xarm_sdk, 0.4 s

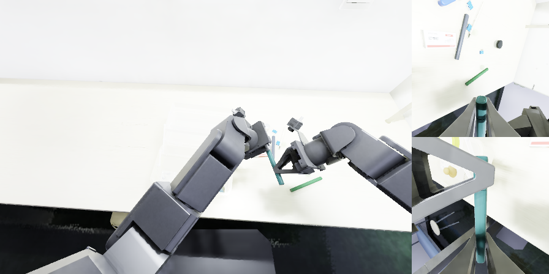R 396 -164 178, -10 61 -79, 15 -78 -61, 11. L 467 -144 173, 12 -72 -68, 13 -67 73, 12. Base. Camera 219 25 645, 52 1 -86, 0 -100 -1
right.set_servo_cartesian([396.4, -164.1, 177.9, -142.2, -0.9, 10.3])
right.set_gripper_position(93)
left.set_servo_cartesian([466.7, -143.6, 172.8, 132.7, 0.5, 10.1])
left.set_gripper_position(103)
base.move(0.0, 0.0, 0.0)

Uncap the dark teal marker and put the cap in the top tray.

right.set_servo_cartesian([388.6, -164.9, 177.9, -142.0, -0.7, 10.5])
right.set_gripper_position(0)
left.set_servo_cartesian([473.5, -142.9, 174.4, 132.6, 0.1, 9.9])
left.set_gripper_position(0)
